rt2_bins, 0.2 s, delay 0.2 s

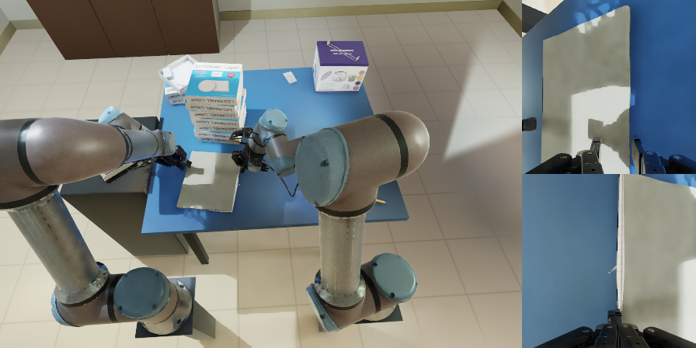R 462 64 29, 8 36 -93, 15 92 37, 0. L 487 280 37, -10 -61 -79, 13 77 -62, 35. Camera -161 21 974, 53 -2 -85, -6 -100 -1

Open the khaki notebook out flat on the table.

0 127 128 128 130 129 128 255 129 128 128 128 128 128 154
